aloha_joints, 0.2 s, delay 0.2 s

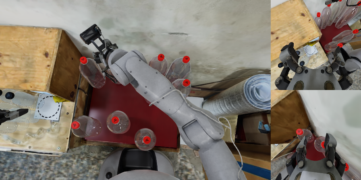R joints -19 -99 34 -64 -48 12 55, 566 206 370, 57 57 -59, 71 -70 0, 61. L joints 125 -36 -165 -118 -11 -32 -77, 320 442 466, 66 -39 -64, -50 -87 1, 121. Camera 227 38 974, 27 1 -96, 5 -100 0
[2.189, -0.631, -2.871, -2.060, -0.186, -0.554, -1.352, 1.00, -0.336, -1.732, 0.592, -1.115, -0.843, 0.208, 0.961, 0.51]

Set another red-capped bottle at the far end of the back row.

[2.189, -0.631, -2.871, -2.060, -0.186, -0.554, -1.352, 1.00, -0.329, -1.825, 0.571, -1.025, -0.852, 0.194, 0.893, 0.51]
